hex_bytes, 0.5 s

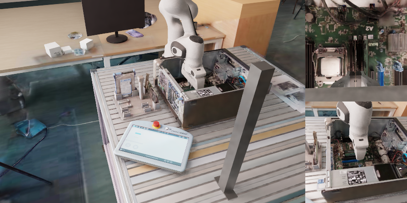R 214 757 1137, 0 100 1, 33 1 -94, 1. Camera 812, 0 60 80, 100 0 0

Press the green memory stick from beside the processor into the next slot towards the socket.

7FC7F67EE7EA7F6805EBA
